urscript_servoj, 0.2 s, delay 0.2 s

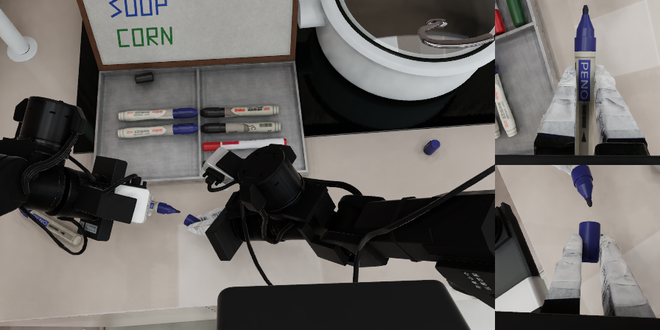R joints 56 118 -63 -19 16 17, 237 107 80, 12 80 -59, 73 -47 -49, 16. L joints -13 97 -53 26 -32 92, 265 183 84, 7 -57 -82, -94 24 -25, 15. Camera 99 39 684, 35 -1 -94, -3 -100 0
servoj([0.9780, 2.0680, -1.1039, -0.3245, 0.2841, 0.2933]) # right
rq_move(214) # right
servoj([-0.2244, 1.6944, -0.9261, 0.4540, -0.5631, 1.6080]) # left
rq_move(216) # left

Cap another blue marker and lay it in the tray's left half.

servoj([0.9738, 2.0627, -1.1119, -0.3212, 0.2919, 0.2927]) # right
rq_move(255) # right
servoj([-0.2323, 1.6900, -0.9240, 0.4506, -0.5621, 1.6055]) # left
rq_move(255) # left
